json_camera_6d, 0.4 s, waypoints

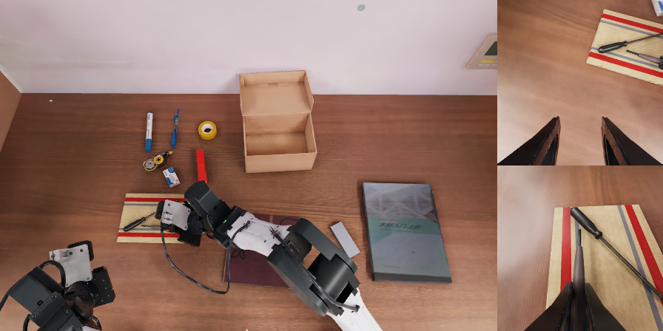R -206 161 922, -81 21 55, 8 -88 46, 11. L -331 237 774, -14 -12 98, 96 -26 10, 36. Camera 921, -2 -46 -89
{"right": {"position": [-0.206, 0.161, 0.922], "rotation": [-0.586, -0.417, -0.695, 0.083, -0.884, 0.460], "gripper": 0.011}, "left": {"position": [-0.331, 0.237, 0.774], "rotation": [-0.246, -0.957, -0.151, 0.959, -0.263, 0.105], "gripper": 0.036}}

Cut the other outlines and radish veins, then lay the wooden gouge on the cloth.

{"right": {"position": [-0.198, 0.179, 0.944], "rotation": [-0.592, -0.408, -0.695, 0.050, -0.879, 0.473], "gripper": 0.000}, "left": {"position": [-0.343, 0.233, 0.766], "rotation": [-0.288, -0.945, -0.154, 0.939, -0.310, 0.146], "gripper": 0.036}}
